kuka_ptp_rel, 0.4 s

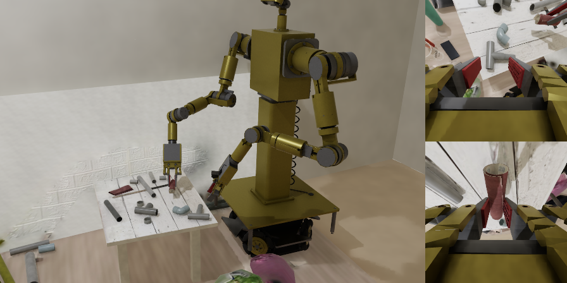R joints -71 103 -120 60 23 -59 -45, 520 -78 65, 16 51 -84, -94 34 2, 22. L joints -87 -69 144 -114 -1 65 -40, 421 209 129, 38 -34 -86, -37 -91 20, 48. Camera 942 1679 945, -32 -88 -34, -94 34 0

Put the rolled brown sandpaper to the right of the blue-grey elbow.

R: PTP_REL {A1 1.72, A2 3.38, A3 -5.55, A4 -9.74, A5 -5.22, A6 12.99, A7 13.77}
R: GRIP(15.6)
L: GRIP(49.7)
